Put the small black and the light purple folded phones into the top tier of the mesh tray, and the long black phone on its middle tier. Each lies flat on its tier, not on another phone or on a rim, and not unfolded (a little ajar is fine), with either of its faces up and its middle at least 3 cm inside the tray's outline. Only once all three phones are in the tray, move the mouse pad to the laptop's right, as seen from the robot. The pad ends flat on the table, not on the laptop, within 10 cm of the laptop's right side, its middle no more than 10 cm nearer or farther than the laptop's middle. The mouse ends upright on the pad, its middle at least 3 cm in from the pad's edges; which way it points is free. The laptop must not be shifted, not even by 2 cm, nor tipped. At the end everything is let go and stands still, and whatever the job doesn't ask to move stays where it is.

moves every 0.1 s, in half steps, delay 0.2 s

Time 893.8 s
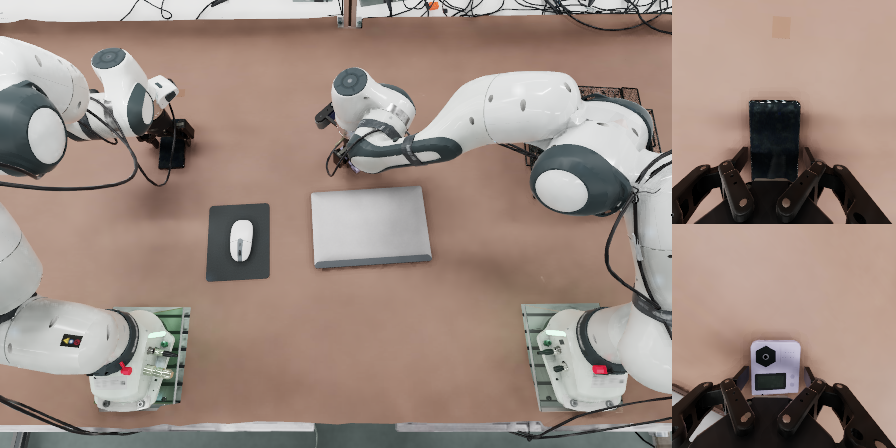C571 R513754395508599507576489564088e593631328 L379755404500600500600500506088e383604323

R502496502 L501494496
R504496499 L501496496
R504496497 L501496496
R505496495 L501496496
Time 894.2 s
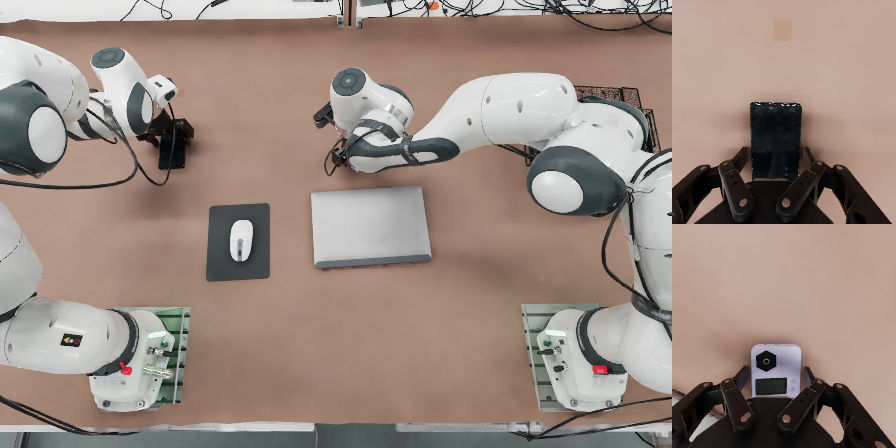C571 R512754395508599507576489564088e592632328 L379755404500600500600500507088e383604324

R505496495 L501496496
R505496495 L501496496
R505496495 L499496496
R505496495 L499496496
R505496495 L499496496
R505496495 L499496496
R505498495 L499496496
R505498495 L499496496
R503496495 L499496494
R504496497 L499496494
R502496498 L499498494
R502498500 L499498496
hold
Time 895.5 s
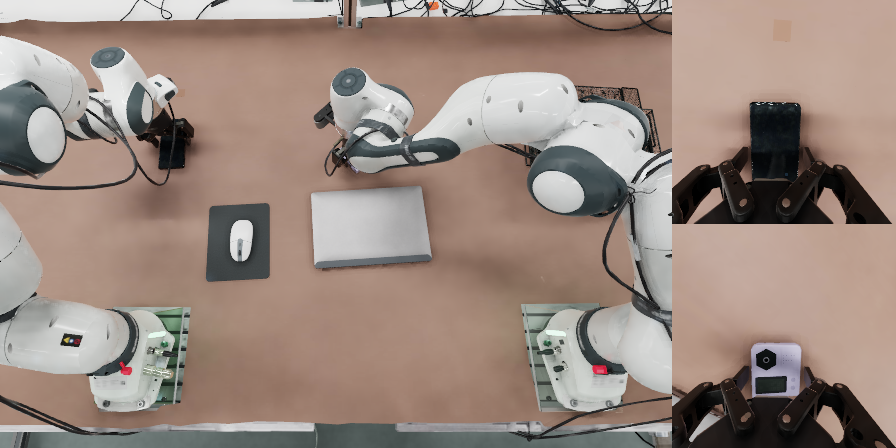C571 R512754395508599507576489564088e592631328 L379755404500600500600500507088e383604323

hold
hold
R500502500498502500460 L500500500500500500460
R500502502498502500460 L500500500500500500460
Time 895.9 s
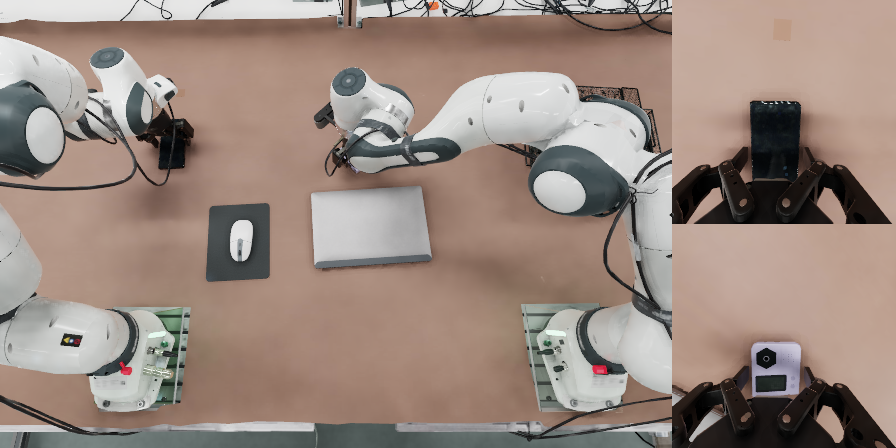C571 R513754395508599507576489565088e592631328 L379754404500600500600500507088e383603323

R498502502498502500460 L500500500500500500460
R498502502498502500460 L500500500500500500460
R496502503500502502460 L500500500500500500460
R496502503500502502460 L500500500500500500460
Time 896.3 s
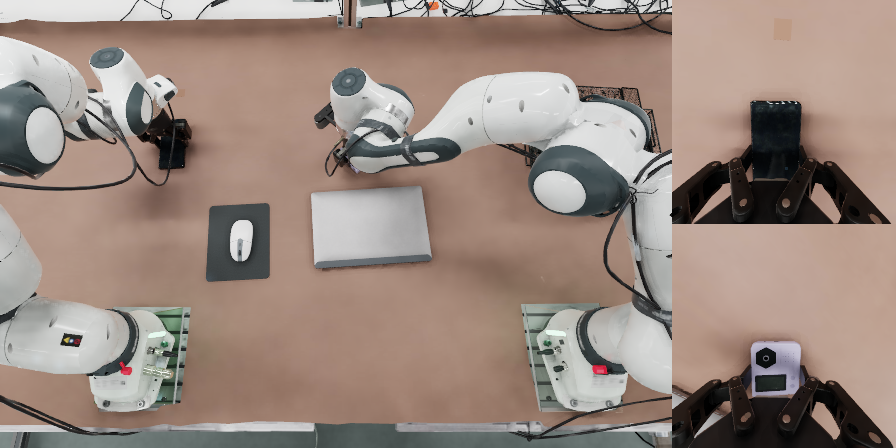C571 R513754395509599507576489564076e592631328 L379754404500600500600500507073e383603323

R496502503
R496502503
R496502503
R496502503
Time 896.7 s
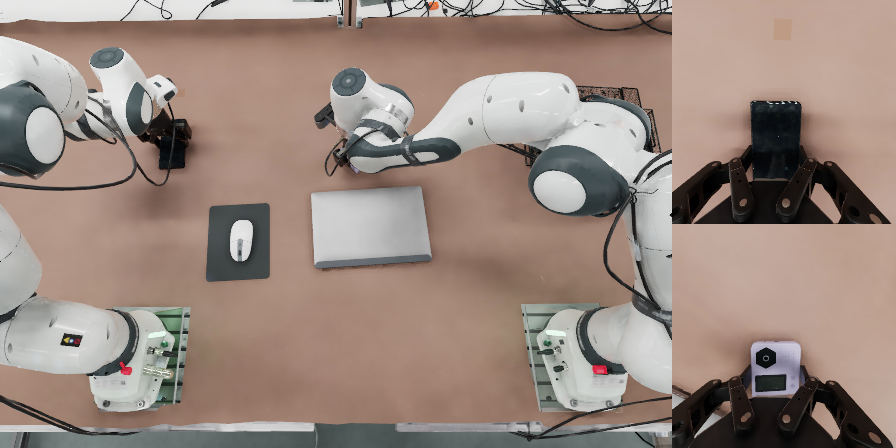C571 R513754395509599507576489564076e592631328 L379754404500600500600500507073e383603323

R496502503
R496502503
R496502503
R496502503
R496502503
R496502501
R496502499
R496500499
R496500499
R496500499
R496500499
R496500499
R498500498
R498500498
R498500498
R498500498
R498500498
R498500498
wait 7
R500480498 L502478500
R500460498498498500490 L502458500
R516426497500492498490 L522424500
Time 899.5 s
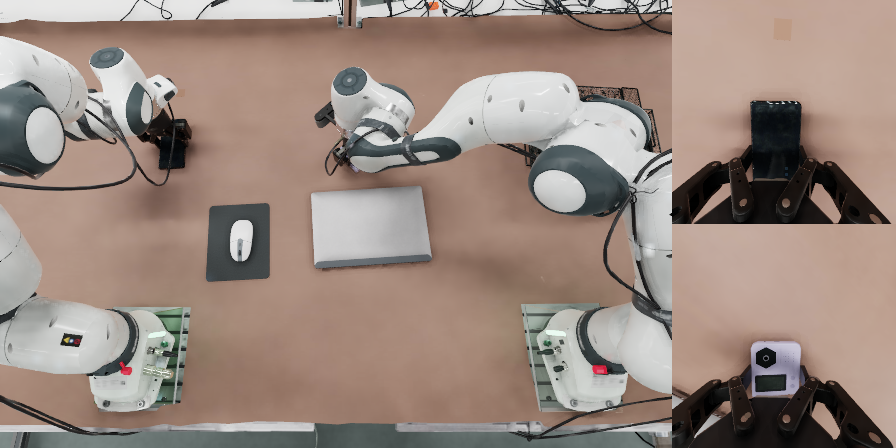C571 R513754395508599507577490563076e593630328 L379754403500600500600500507073e383603322

R534394497500488498490 L541396502
R562384494499484496490 L564398501
R587384486497484495490 L581412498
R606394480497484495490 L589434494501500506490
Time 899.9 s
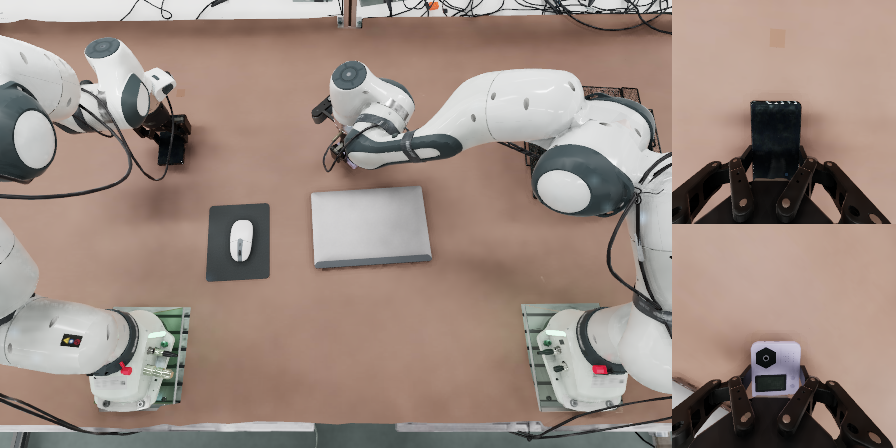C571 R511746396505600508574491567076e595626327 L383744404502600499600498506073e384599318

R597422476496488493490 L566458495501500506490
R600434471497488495490 L567474499
R602440469499486494490 L570482502
R608440470499484496490 L580484504503500505490
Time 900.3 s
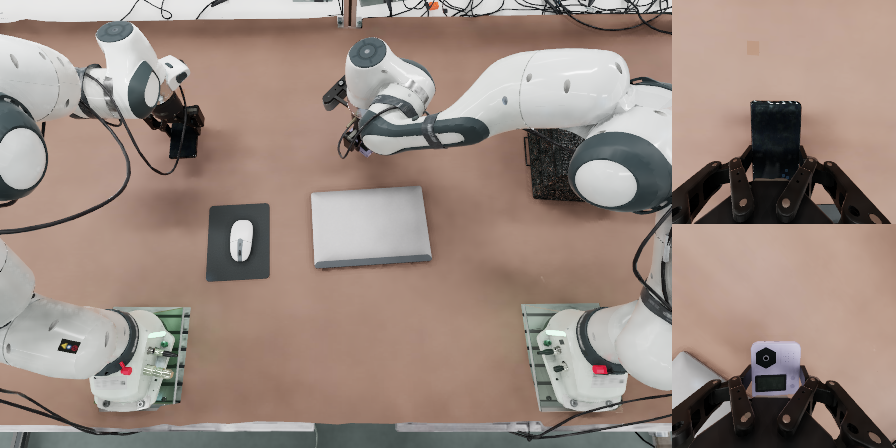C571 R520734397506600508570491571076e601616324 L396737402502600499600498505073e387595312

R594446473499488496490 L571484506
R601446473500488498490 L575484509
R605448473500486498490 L580486514
R613448473502484498490 L589486515503500504490
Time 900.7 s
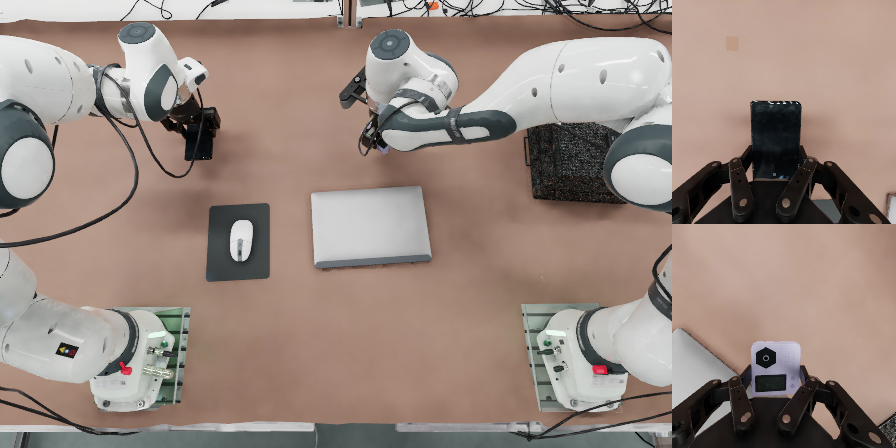C571 R530728396506600507565491575076e608608321 L407736400502600499600498505073e390595311

R601454473502488498490 L575488517
R603452473502488498490 L577492519
R604450471502486498490 L582496520
R612448471502486498490 L590500522
